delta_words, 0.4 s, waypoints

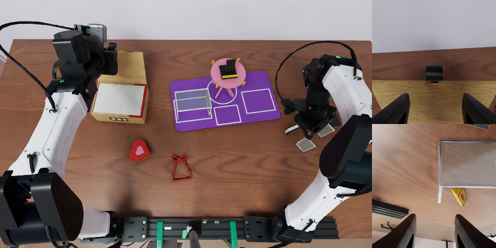R 409 668 221, 28 87 -40, 81 0 59, 34. L -230 542 433, 7 52 85, 100 1 -8, 45. Camera 793, 1 94 35, 100 -1 0

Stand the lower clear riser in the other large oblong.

R right 10 down 8 near 4 tipright 1 close 1 L right 0 tipaway 0 open 1
